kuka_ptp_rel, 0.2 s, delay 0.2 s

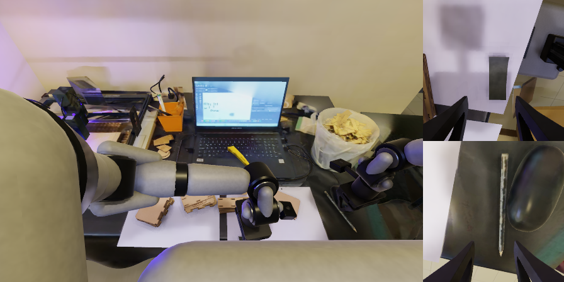R joints -66 53 -103 -77 89 35 0, 361 -349 61, 1 0 -100, 29 -96 0, 39. L joints -39 14 -84 -100 54 76 18, 291 -44 55, 0 -2 -100, -98 -18 0, 47. Torso joints 709. Base. Camera 63 60 653, 70 0 -72, 0 -100 0

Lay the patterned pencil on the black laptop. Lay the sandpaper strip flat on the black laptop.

R: PTP_REL {A1 0.14, A2 0.56, A3 -0.39, A4 -0.01, A5 -0.39, A6 -0.71, A7 -0.14}
R: GRIP(40.1)
L: PTP_REL {A1 0.35, A2 -0.51, A3 0.00, A4 0.17, A5 0.00, A6 0.45, A7 0.34}
L: GRIP(47.6)
